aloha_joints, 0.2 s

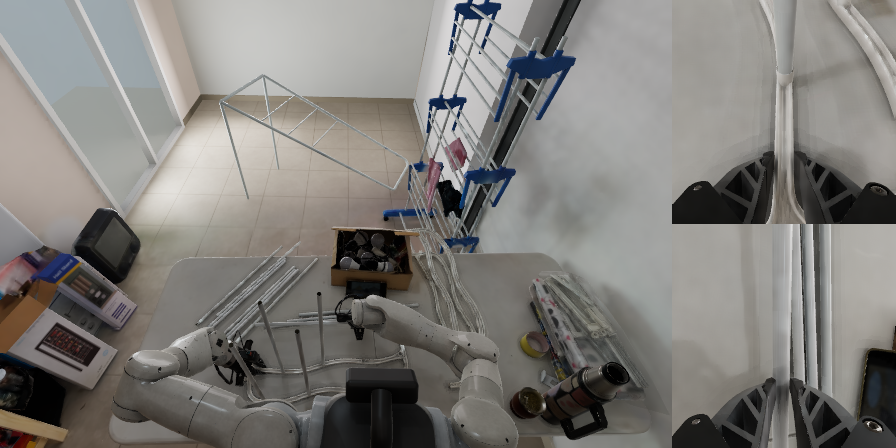R joints -36 -66 13 -93 -16 57 55, 435 14 62, 30 16 -94, 95 7 32, 12. L joints 156 16 -102 -89 -33 -24 -38, 268 343 13, -1 -53 -85, -100 3 0, 14. Camera -107 80 1196, 68 1 -74, 3 -100 1
[2.728, 0.284, -1.777, -1.553, -0.581, -0.427, -0.655, 0.18, -0.620, -1.156, 0.221, -1.622, -0.288, 1.000, 0.967, 0.14]

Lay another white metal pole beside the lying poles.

[2.728, 0.284, -1.777, -1.553, -0.581, -0.427, -0.655, 0.00, -0.605, -1.222, 0.183, -1.546, -0.387, 1.019, 1.017, 0.00]
